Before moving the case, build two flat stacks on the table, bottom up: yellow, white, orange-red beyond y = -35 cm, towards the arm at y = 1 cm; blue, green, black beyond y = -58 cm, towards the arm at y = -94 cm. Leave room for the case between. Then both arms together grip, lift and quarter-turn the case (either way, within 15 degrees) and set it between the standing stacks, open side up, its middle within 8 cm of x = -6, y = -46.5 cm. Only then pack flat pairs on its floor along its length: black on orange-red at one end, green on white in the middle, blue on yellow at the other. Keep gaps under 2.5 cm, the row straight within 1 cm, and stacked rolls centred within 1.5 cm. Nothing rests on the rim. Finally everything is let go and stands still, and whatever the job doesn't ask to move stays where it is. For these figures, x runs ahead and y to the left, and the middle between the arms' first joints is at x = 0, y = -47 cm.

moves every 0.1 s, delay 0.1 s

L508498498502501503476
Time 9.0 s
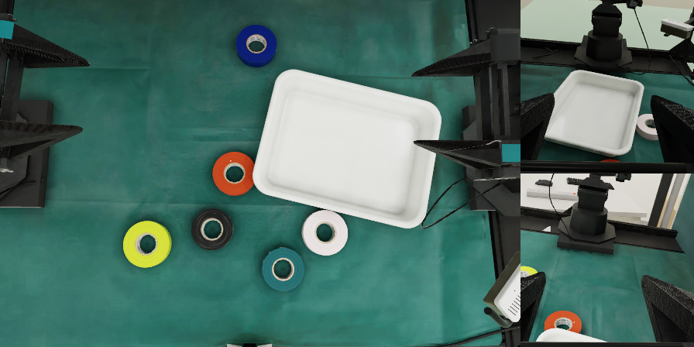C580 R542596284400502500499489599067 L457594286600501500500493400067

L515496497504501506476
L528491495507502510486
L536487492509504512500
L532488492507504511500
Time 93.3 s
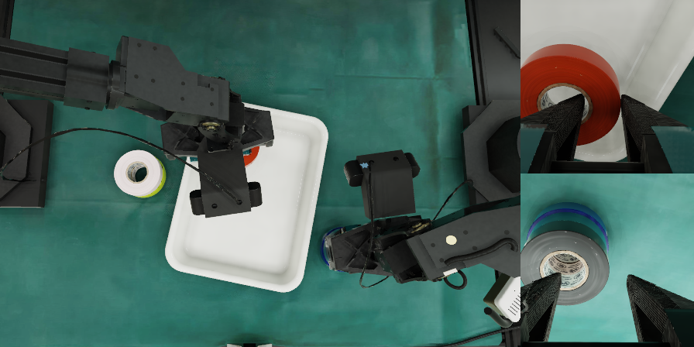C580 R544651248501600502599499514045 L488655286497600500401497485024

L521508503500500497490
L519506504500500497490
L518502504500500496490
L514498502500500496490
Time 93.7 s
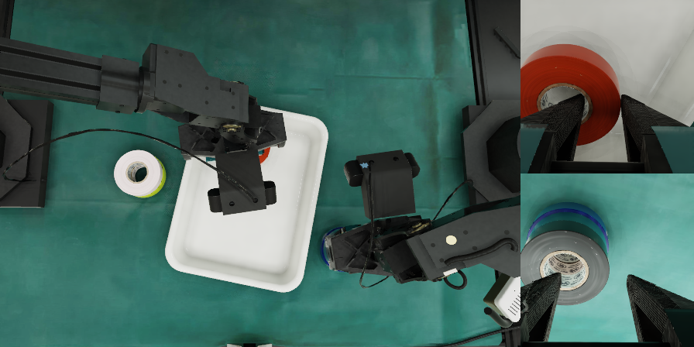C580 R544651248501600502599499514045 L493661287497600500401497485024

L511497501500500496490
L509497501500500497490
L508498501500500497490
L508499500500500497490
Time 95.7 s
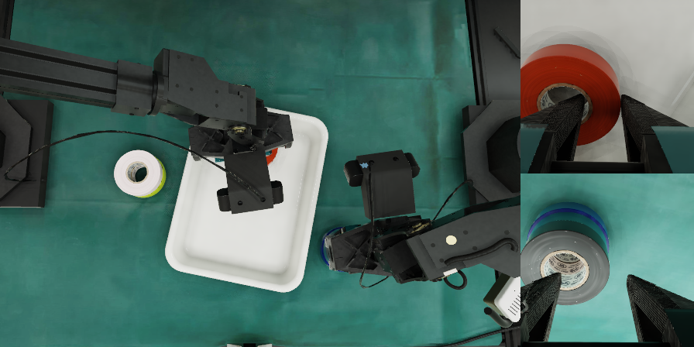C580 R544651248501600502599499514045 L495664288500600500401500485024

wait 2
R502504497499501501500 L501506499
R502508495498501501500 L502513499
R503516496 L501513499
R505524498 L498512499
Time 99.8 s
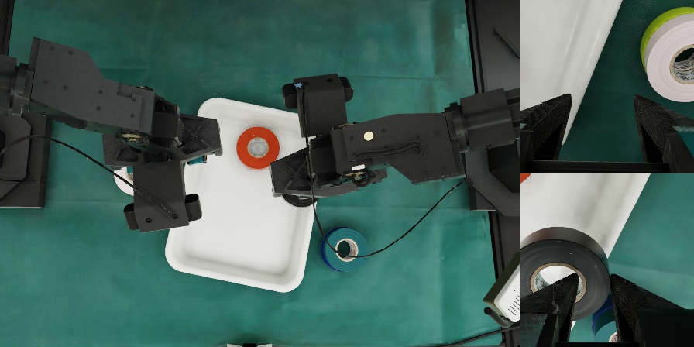C580 R524651273501600500599499514021 L468651281501600500401501485043

R470498533501501502490 L462502491
R477496526 L474501494
R479497523 L477502494
R479498521 L476504495
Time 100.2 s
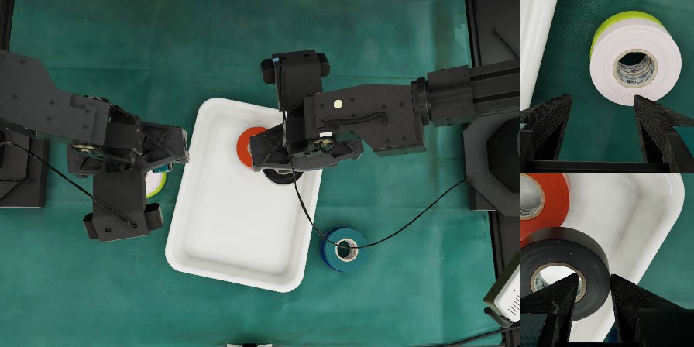C580 R517653282501600500599499513021 L457651278500600500401500484043

R478498521 L476503494
R482497519 L482503496
R485498515 L486505497
R487500512 L489507498
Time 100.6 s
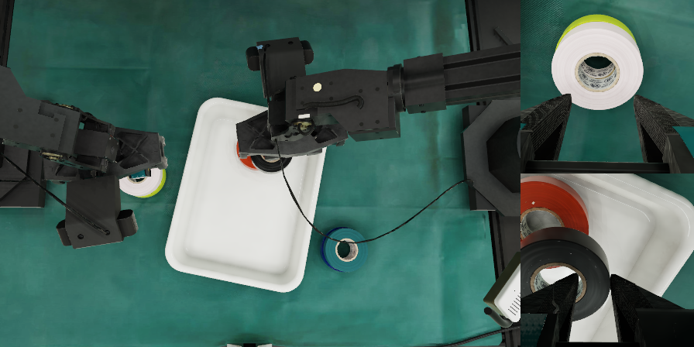C580 R513655287502600500599498513021 L450652277501600500401501485043

R488501510 L490507499
R488500510 L492506499
R489499509 L493505499
R490499507 L496507499
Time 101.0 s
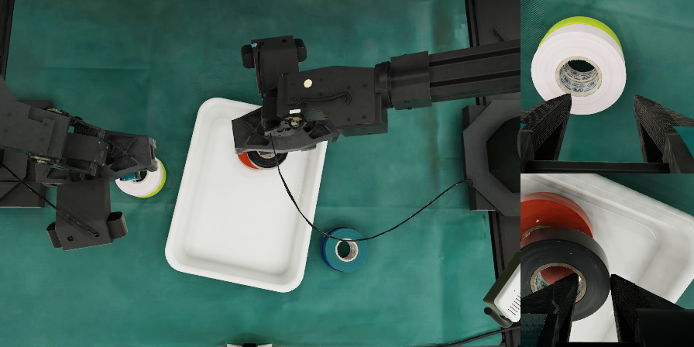C580 R512658289502600500599498514021 L447654276501600500401501484043

R491499505 L499509499
R492500505 L500510500
R493497505 L499508500
R494495505 L498506500
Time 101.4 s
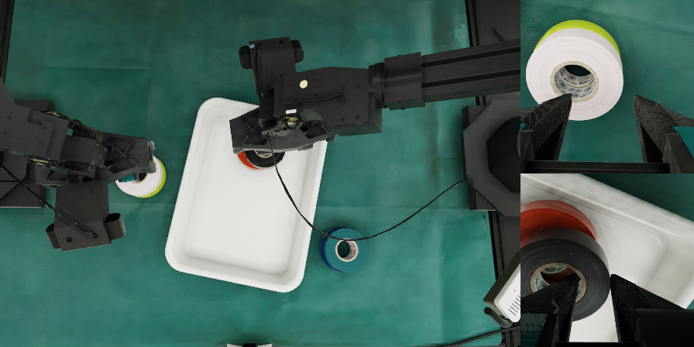C580 R511660289501600500599499513021 L447656276502600500401502485043

R495494505 L498504500
R495494505 L499504500
R495494505 L499504500
R495494504 L499504501
R496495502 L499503501
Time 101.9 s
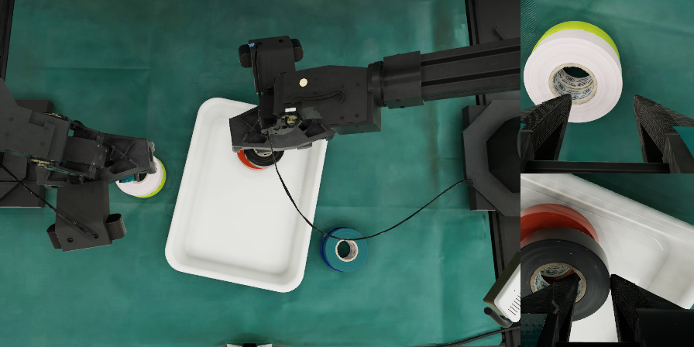C580 R511659290501600500599499513021 L446657276501600500401501485043

R496495501 L499502500
R497496501
R498497501
R499497500
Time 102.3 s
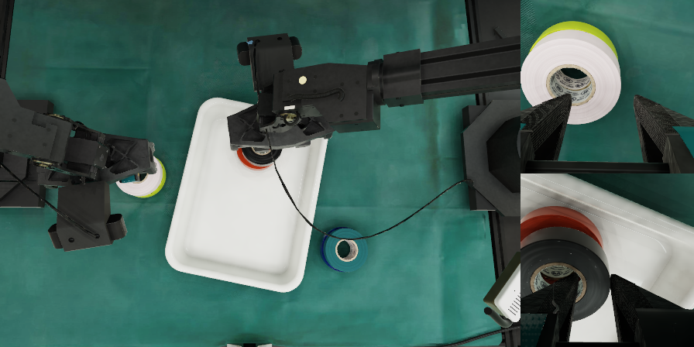C580 R510659290500600500599500513021 L446657276501600500401501485043

R500498500
R500498500
R500498500
hold
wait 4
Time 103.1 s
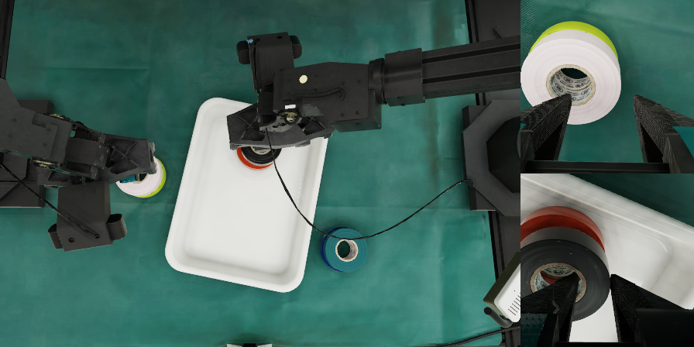C580 R510658290499600500599501513021 L446657276501600500401501485043

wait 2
R499507499500499499490 L500506500500500501500
R498514499 L499513500
R498514499 L500516500
R500512500 L501516500
R501510500 L500510500
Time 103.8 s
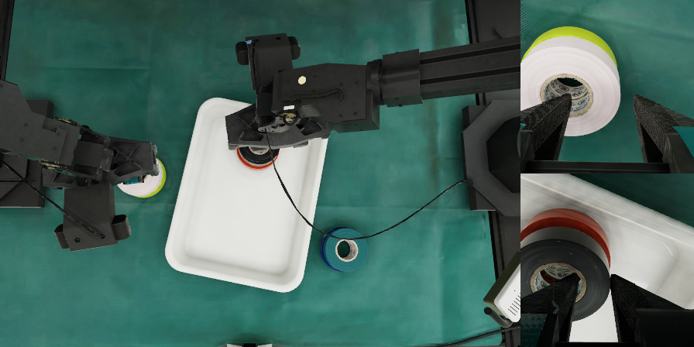C580 R509659290498600500599502513021 L446662276500600500401500485043

R502509500 L500504501
R502509500 L500501500500500500467
R502509499 L500500500500500500467
R501507499 L499501501500500501480
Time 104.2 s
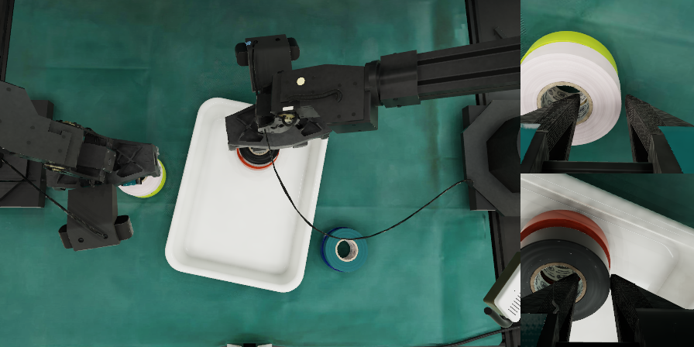C580 R509661290499600500599501514021 L446663276500600500401500485025

R500504500 L500500500500500500486
L500500500500500500486
L500500500500500500486
R500501500500500499515
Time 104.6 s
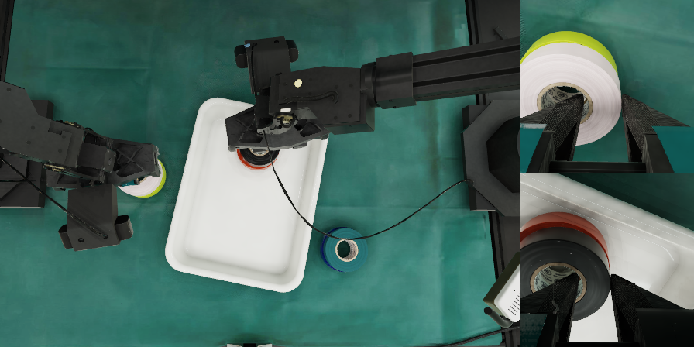C580 R509661290500600500599500514021 L446663276500600500401500485025

R501501500500500499515
R501501500500500499511
hold
hold
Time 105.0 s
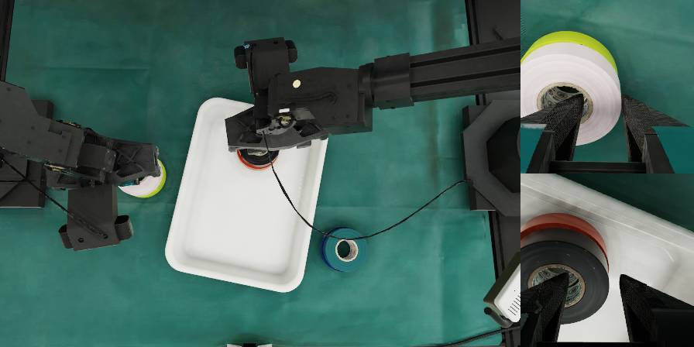C580 R509662290500600500599499514035 L446663276500600500401500485025

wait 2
L502488500
L504476500500500498490
R497483500500500502500 L517465497
R493465500500500504500 L532460494499500496490
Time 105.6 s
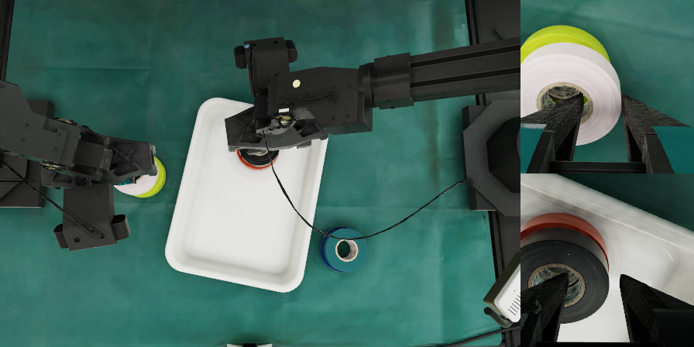C580 R509661290501600500599499514035 L446658276498600500401498485025

R501460490500500505507 L539470493
R511461481500500504507 L541481492
R517470475 L537490492
R525484470 L535493492500500499490
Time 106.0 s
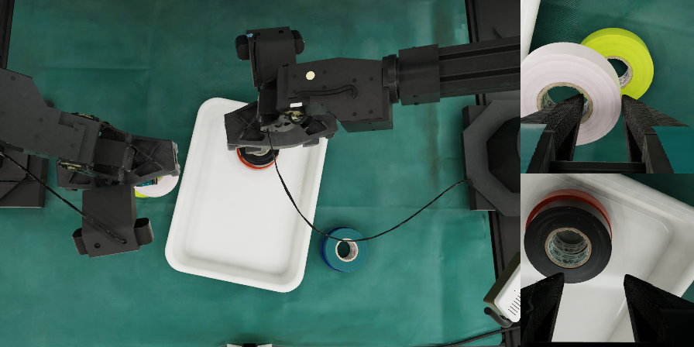C580 R510649286497600500599503514041 L458651274499600500401499484025

R530495469 L535494492
R531498469499500499500 L534494492
R531501468 L534494492
R531502468499500499500 L534495492
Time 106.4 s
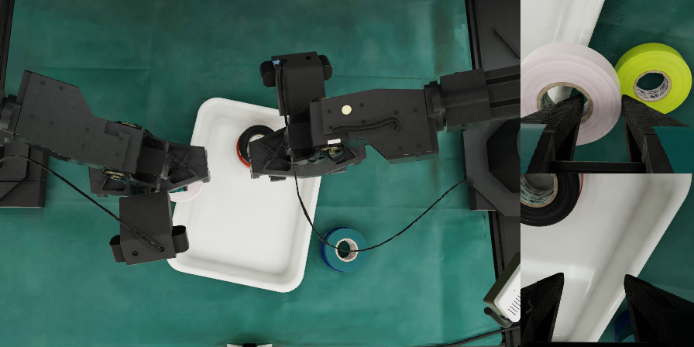C580 R519648275498600500599502514041 L468652272498600500401498485025

R528503471 L531496492
R528504472500499499500 L531496493
R530504471500500498500 L532498492
R525504477 L527496493
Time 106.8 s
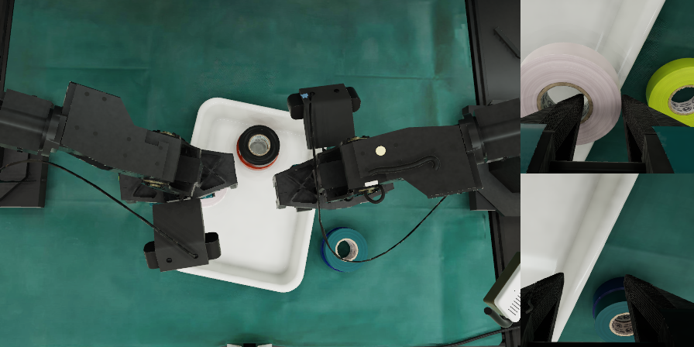C580 R528649265499600500599501514041 L477653270498600500401498485025

R525503476 L527498493
R526504475 L529500493
R528504473 L529504493
R527505474 L526505493
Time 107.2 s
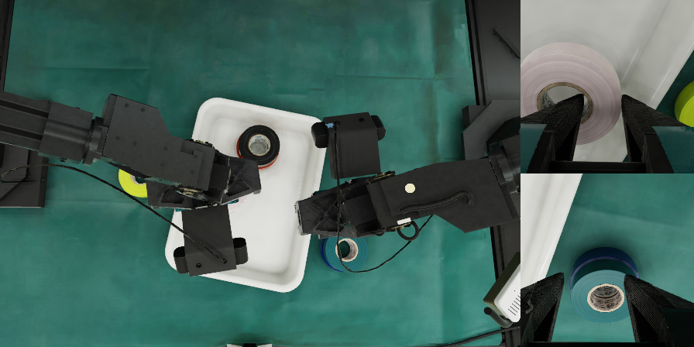C580 R535650256500600500599500514041 L484656268497600500401497485025

R518504485 L519501495
R516505488 L516500496
R516506489 L514501496500500497490
R515505489 L512500496
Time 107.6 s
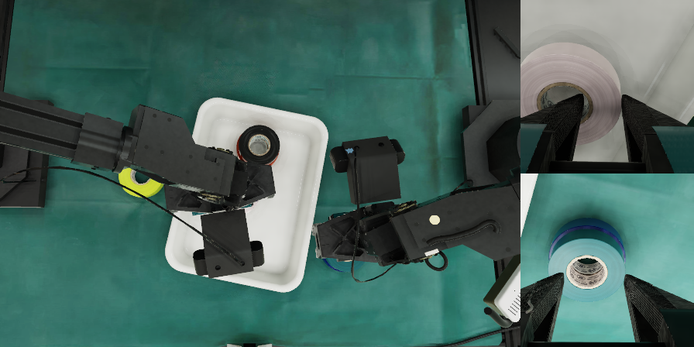C580 R540651250499600500599501514041 L488661268496600500401497485025

R514506491 L511499497500500497490
R512507493 L510498497499500496490
R511508495 L509498497499500496490
R509507496 L508496497499500496490
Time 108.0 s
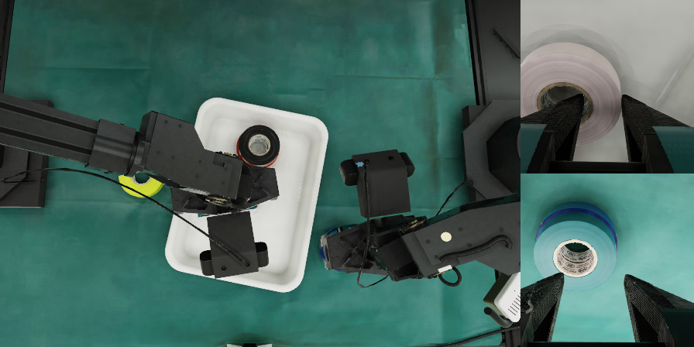C580 R543652247499600500599501514041 L489663267497600501401497485025

R508508499 L507496498500500497490
R507511501 L506497498
R507512502 L506497498
R507512501 L506496497499500497490
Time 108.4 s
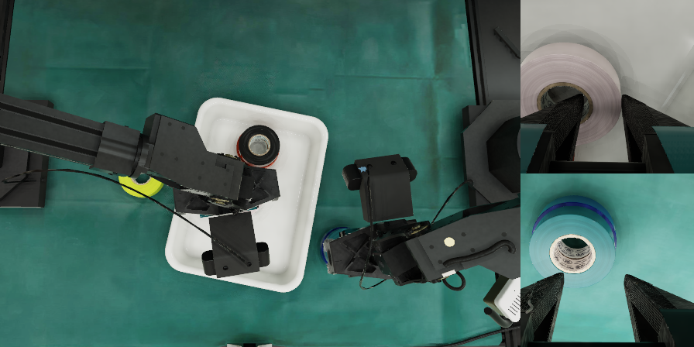C580 R543653246498600499599502514041 L490665267497600501401497485025

R507513502 L506496497499500497490
R507511502 L505495498
R507509502 L505493498
R507508502 L504492498
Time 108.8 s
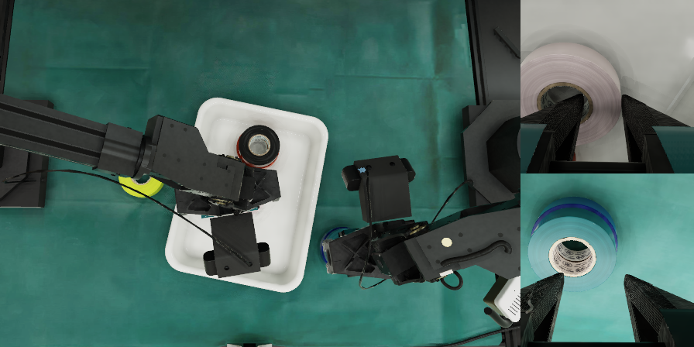C580 R543654246498600499599502514041 L490666267497600500401497485025

R507508502 L504492498
R507508502 L504492498
R507508502 L504493499
R505506502 L504493499
R503503501 L504493499
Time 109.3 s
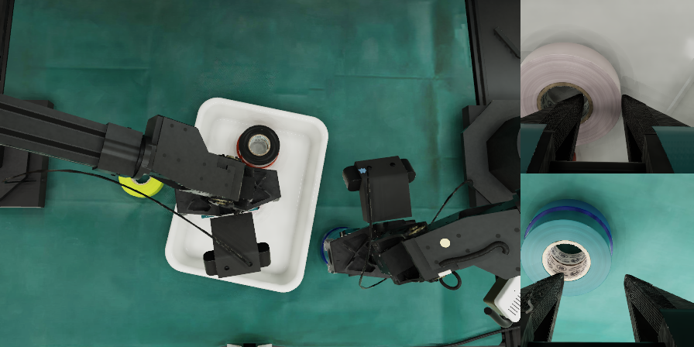C580 R544655246499600500599501514041 L490666267497600500401497485025

R502502501 L503493499
L503494499
L502496499
L501498500
